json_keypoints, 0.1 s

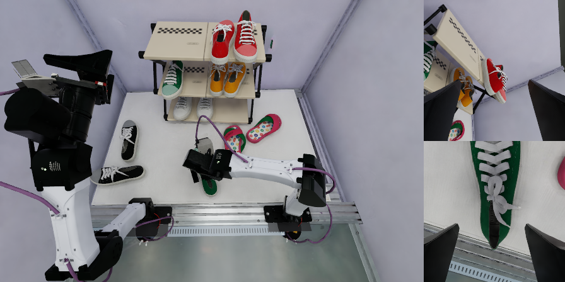R 154 45 127, 48 20 -86, 31 -95 -5, 87. L 266 275 568, 98 0 20, -18 -44 88, 87. Camera -113 16 849, 50 1 -86, -1 -100 -1
{"right": {"points": [96.5, 20.7, 230.0, 136.9, 96.1, 130.1, 170.4, -5.8, 124.6]}, "left": {"points": [148.0, 275.5, 544.5, 256.0, 251.9, 615.5, 275.2, 299.1, 521.1]}}

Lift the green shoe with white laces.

{"right": {"points": [91.9, 12.2, 214.3, 130.0, 81.3, 109.0, 165.4, -20.8, 110.3]}, "left": {"points": [148.0, 275.3, 544.5, 256.0, 251.8, 615.9, 275.2, 299.3, 520.9]}}
